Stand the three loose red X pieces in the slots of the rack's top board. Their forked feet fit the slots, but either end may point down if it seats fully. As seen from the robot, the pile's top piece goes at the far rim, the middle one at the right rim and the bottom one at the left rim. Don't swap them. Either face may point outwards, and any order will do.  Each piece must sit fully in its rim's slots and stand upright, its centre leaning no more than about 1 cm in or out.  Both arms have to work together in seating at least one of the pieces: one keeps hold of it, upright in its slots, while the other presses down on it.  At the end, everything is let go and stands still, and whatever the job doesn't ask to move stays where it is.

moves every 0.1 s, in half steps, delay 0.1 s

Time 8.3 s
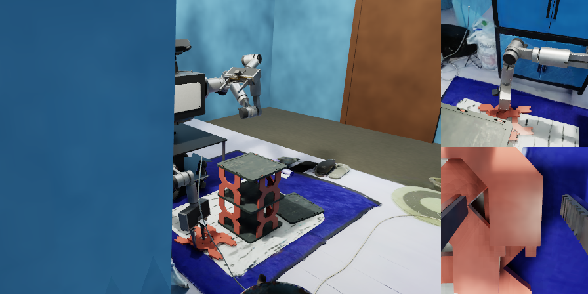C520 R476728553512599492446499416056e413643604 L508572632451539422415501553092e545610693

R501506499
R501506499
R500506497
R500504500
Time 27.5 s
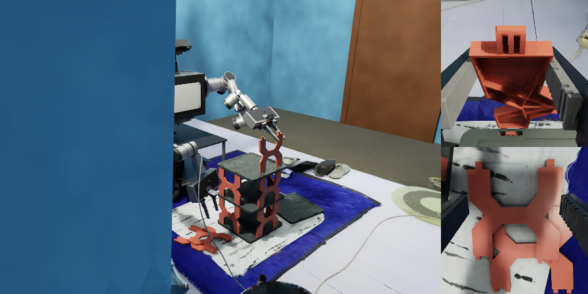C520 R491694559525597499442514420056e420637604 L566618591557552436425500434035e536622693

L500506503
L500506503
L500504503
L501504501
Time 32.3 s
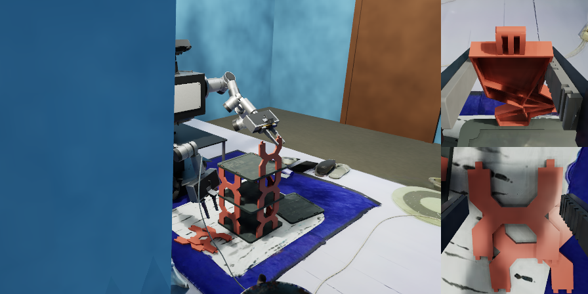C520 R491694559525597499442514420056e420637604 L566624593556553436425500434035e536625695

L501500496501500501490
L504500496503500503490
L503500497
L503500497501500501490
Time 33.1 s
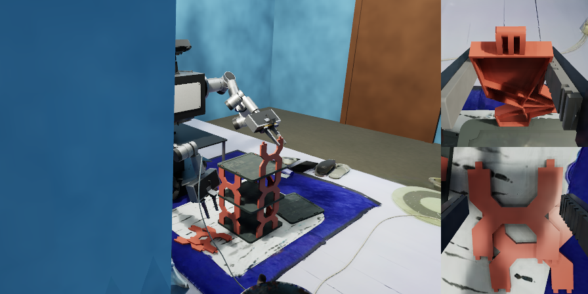C520 R491694559525597499442514420056e420637604 L567624591554557439425500434035e536622693

L503500497503500503490
L503500497
L503498497
hold
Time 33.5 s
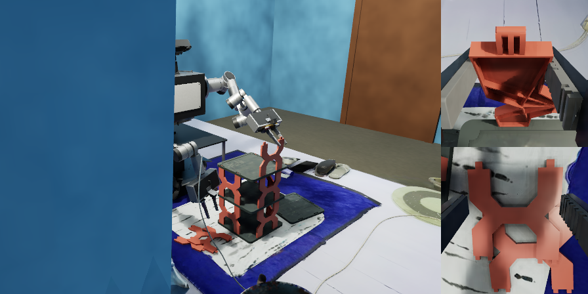C520 R491694559525597499442514420056e420637604 L568624591554559440425500434035e536620692

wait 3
L500502500
L500506500
L500506500
L500504500
L499504499
L500504500
L500506500
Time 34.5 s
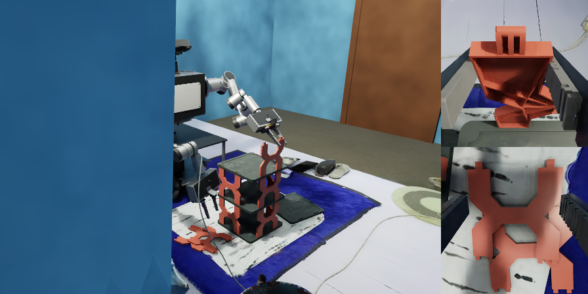C520 R491694559525597499442514420056e420637604 L568624590554559440425500434035e536620692

L499506499
L500500500
L500500500
hold
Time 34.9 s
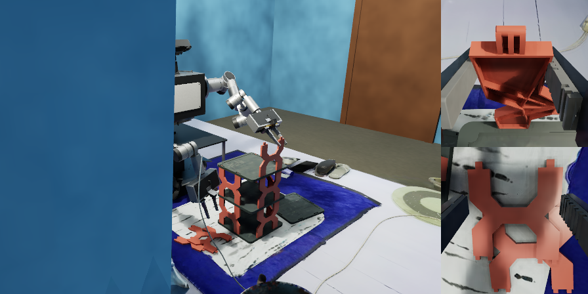C520 R491694559525597499442514420056e420637604 L568624590554559439425500434035e536621692

hold
L500502500500500500528
L500502500500500500528
L500502500500500500522
L500498500500500500509
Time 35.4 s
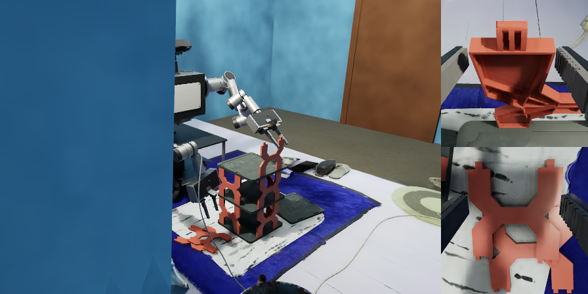C520 R491694559525597499442514420056e420637604 L568625590553559439425500434057e536621692

hold
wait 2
L492480509500500500508
L484460518500500500508
L477434525
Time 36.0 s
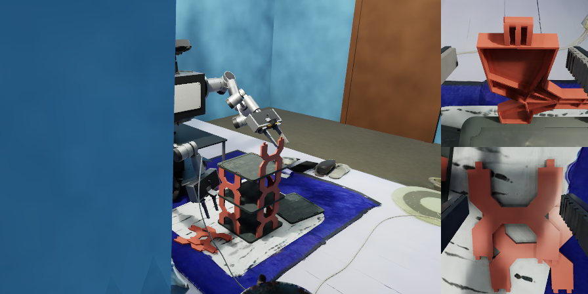C520 R491694559525597499442514420056e420637604 L567623592554559440425500433068e536620692

L470416532
L481448518
L496488504
hold
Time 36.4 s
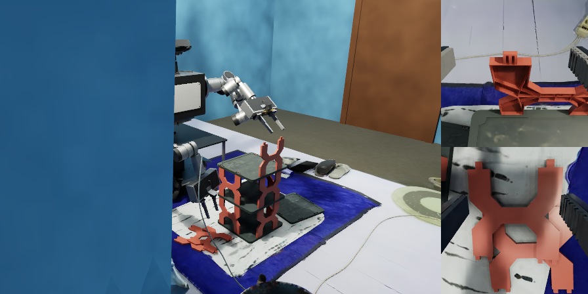C520 R491694559525597499442514420056e420637604 L562610596554559439425500434069e535614688

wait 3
L500502500e500500500
L496506499503504503500e503500503
L492512500505508507500e506502503
L487518502505512510500e509504505
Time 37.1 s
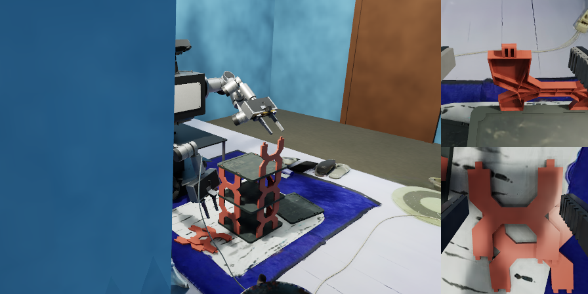C520 R491694559525597499442514420056e420637604 L562612596551561439424500436069e536615689

L480522504505516513500e512506508
L475522504505520515500e513504509
L468520506506524517500e513502509
L462516509505526518500e516502509
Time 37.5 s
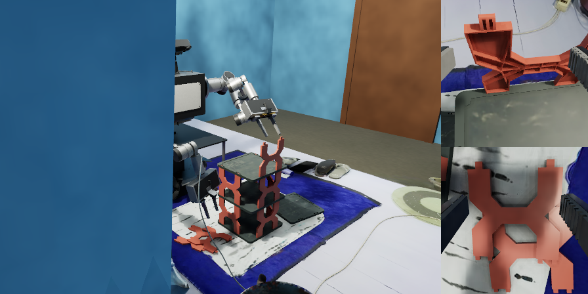C520 R491694559525597499442514420056e420637604 L557616597536568436416494447069e538616691

L457510512504530520500e519502512
L452502513502534518500e518504513
L447494517499536518500e519504515
L442484522495540517500e521506516
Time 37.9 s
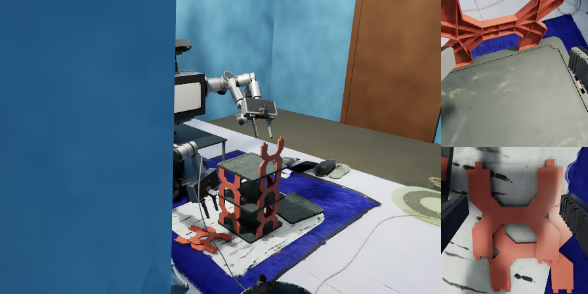C520 R491694559525597499442514420056e420637604 L548618599513573433408484465069e541616693

L439474528491542516500e521506519
L436466534488542516500e521506519
L438456541485542513500e521504519
L440448548482544511500e521502519
